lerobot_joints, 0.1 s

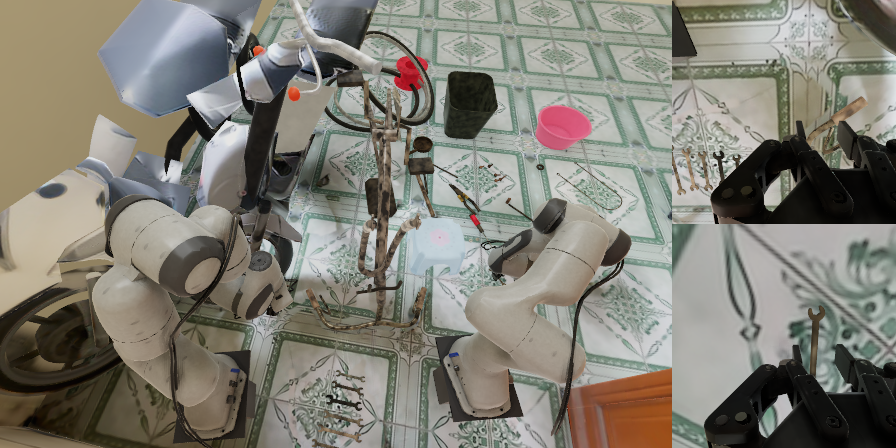R joints -44 72 0 -106 -22 178 -47, 381 -716 20, -2 0 -100, -40 91 1, 39. L joints -35 14 -6 -170 -10 183 74, 235 210 278, -1 0 -100, 96 -27 -1, 39. Camera -167 18 1434, 53 -2 -85, -7 -100 -2
{"right_j1.pos": -44.2, "right_j2.pos": 72.2, "right_j3.pos": 0.4, "right_j4.pos": -106.1, "right_j5.pos": -22.1, "right_j6.pos": 177.8, "right_j7.pos": -46.9, "right_grip.pos": 45, "left_j1.pos": -35.1, "left_j2.pos": 14.3, "left_j3.pos": -5.8, "left_j4.pos": -169.8, "left_j5.pos": -10.4, "left_j6.pos": 183.2, "left_j7.pos": 74.1, "left_grip.pos": 44}

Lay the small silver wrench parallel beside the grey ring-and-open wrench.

{"right_j1.pos": -44.0, "right_j2.pos": 75.0, "right_j3.pos": 0.2, "right_j4.pos": -103.7, "right_j5.pos": -22.1, "right_j6.pos": 179.3, "right_j7.pos": -47.0, "right_grip.pos": 45, "left_j1.pos": -35.1, "left_j2.pos": 14.3, "left_j3.pos": -5.8, "left_j4.pos": -169.8, "left_j5.pos": -10.4, "left_j6.pos": 183.2, "left_j7.pos": 74.1, "left_grip.pos": 44}
